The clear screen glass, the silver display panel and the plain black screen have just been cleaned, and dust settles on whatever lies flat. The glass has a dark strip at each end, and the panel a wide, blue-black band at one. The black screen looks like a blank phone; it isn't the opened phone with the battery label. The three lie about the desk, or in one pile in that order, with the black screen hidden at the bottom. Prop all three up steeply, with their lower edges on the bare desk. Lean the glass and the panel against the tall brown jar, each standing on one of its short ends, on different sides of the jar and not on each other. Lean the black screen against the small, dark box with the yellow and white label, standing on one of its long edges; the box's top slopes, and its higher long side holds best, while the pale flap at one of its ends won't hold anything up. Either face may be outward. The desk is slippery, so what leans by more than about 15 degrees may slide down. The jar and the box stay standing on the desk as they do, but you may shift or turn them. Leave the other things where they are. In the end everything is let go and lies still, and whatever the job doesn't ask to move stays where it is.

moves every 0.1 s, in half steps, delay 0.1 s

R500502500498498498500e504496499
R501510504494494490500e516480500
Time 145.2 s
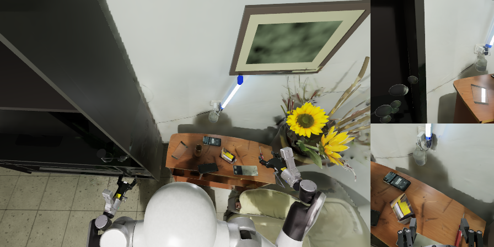C563 R607738321473559576594499534070e602739207 L417767301530525592595496469070e414719170

R500522508488488481500e533460499
R500536510483482474500e547440503
R495550511477476468500e555422509
R491564510472470463500e561406520
R488574509471464458500e562396535
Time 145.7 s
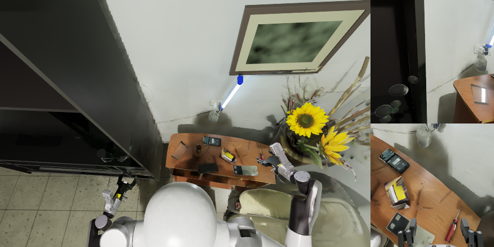C563 R606746323477573564586485548070e611726209 L417767301530525592595496469070e414719170

R482586506467460457500e556390552
R476596499464454459500e547390570
R471602493464450461500e536396586
R469608485463450465500e522408600
R464610477464450469500e510420607
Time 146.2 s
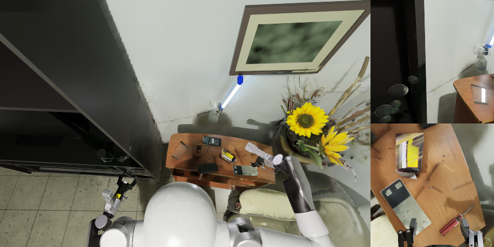C563 R601768324487593534554478581070e622702224 L417767301530525592595496469070e414719170

R464608469467452474500e498438608
R462604460468454480500e488456604
R468586462473458484500e483468593
R473570467478466487500e480480579
R480554471483474492500e482490560
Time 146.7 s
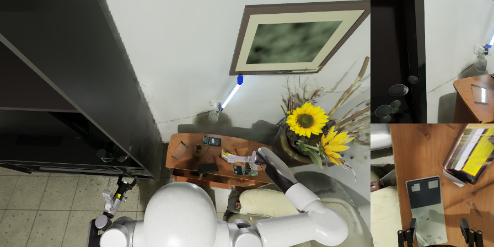C563 R592791317498600506515494599070e622689247 L417767301530525592595496469070e414719170

R488534481489484495500e488496536
R495516493495494497500e494500517
R500504500
hold
hold
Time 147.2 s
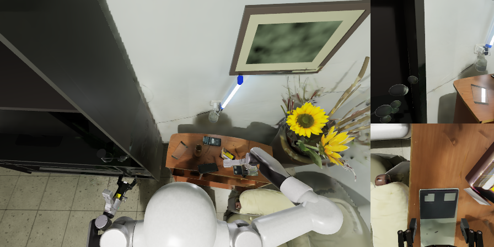C563 R590797314500600500505500600070e619688255 L417767301530525592595496469070e414719170

hold
R500504500
R500508500
R500510500
R500508500
R498508502
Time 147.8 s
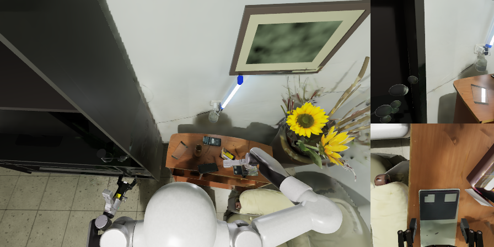C563 R590798314501600500505500600070e619688256 L417767301530525592595496469070e414719170

R498510502
R500510502
R500510500
R498508500
R498510500e495492511
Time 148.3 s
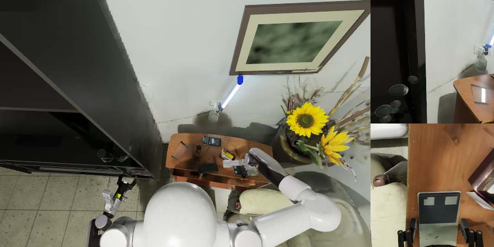C563 R590801314501600500506500600070e619688257 L417767301530525592595496469070e414719170

R498508502e495490511
R502506502
R500506502
R500510500
R500500500
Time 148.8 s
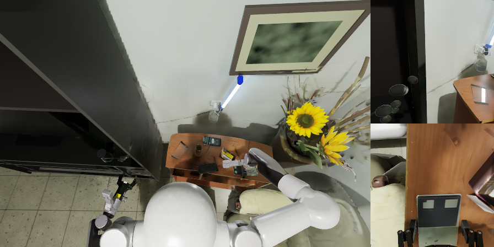C563 R590802314501600500506500600070e618687259 L417767301530525592595496469070e414719170

R500500500
hold
hold
R500500500500500500484
R500500500500500500484
R500502500500500500488
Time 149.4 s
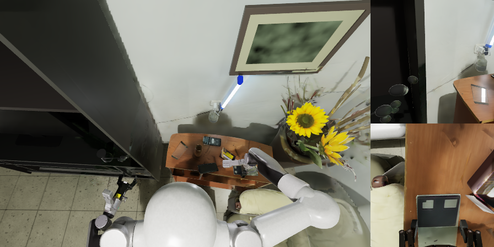C563 R590802314501600500506500600064e618687259 L417767301530525592595496469070e414719170

R500502498500500500492
R500502498500500500492
R500502498500500500492
R500488498
R500474498
R498466500
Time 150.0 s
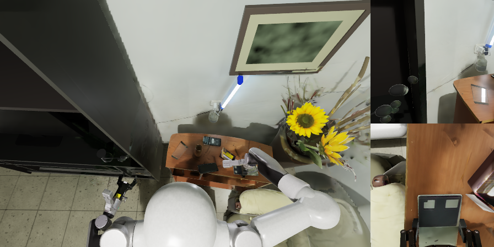C563 R590801314501600499505501600063e618687258 L417767301530525592595496469070e414719170

R500466502
R500480502
R500492502
hold
hold
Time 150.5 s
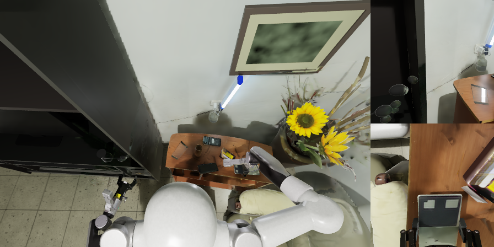C563 R590796314501600500505500600063e619686255 L417767301530525592595496469070e414719170

R500496500500502502490e501500494
R506488501501504506490e506500483
R512476503503506513490e512500464
R516466504506510520490e516504446
R513458505510510527490e518512432
R505452507513508534490e517524424
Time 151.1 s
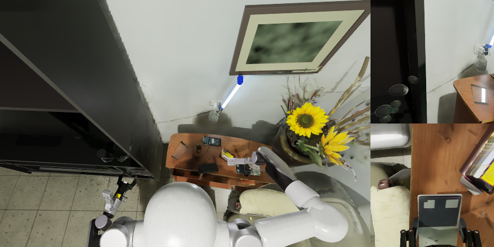C563 R591791314490599502509499600063e621687248 L417767301530525592595496469070e414719170

R490448510515508540490e514540421
R472444516518504545490e509556426
R455444516524498549490e501570433
R441448515525492551490e495586443
R417436530533486555490e487602460
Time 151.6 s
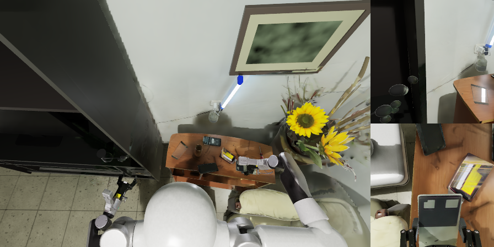C563 R584779314454588514511490599062e623698231 L417767301530525592595496469070e414719170

R409426541535482551490e480600481
R408428534534480547490e476594499
R411432531535478543490e471588512
R418436526533478536490e470576522
R429444523526480529490e473560527
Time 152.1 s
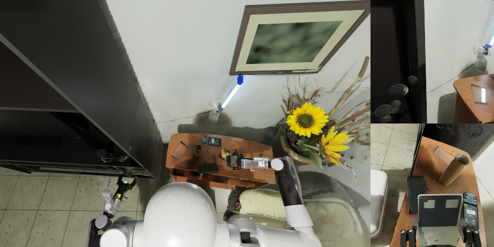C563 R562763321420556523502465594062e618720227 L417767301530525592595496469070e414719170

R445454516522484521490e480544526
R467470511514490511490e486526515
R488488506505496505490e494510507
R499496504
hold
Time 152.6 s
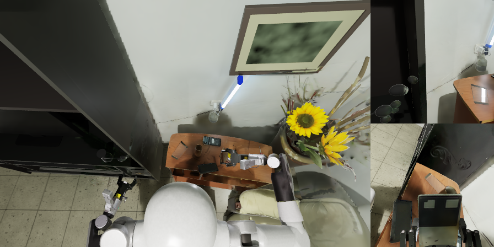C563 R552756324412542520498454589062e614729232 L417767301530525592595496469070e414719170

hold
hold
R497504505497502503490e498506502
R485514519488508516490e489518514
R467528536477512530490e479534530
R450542550467514538490e468544548
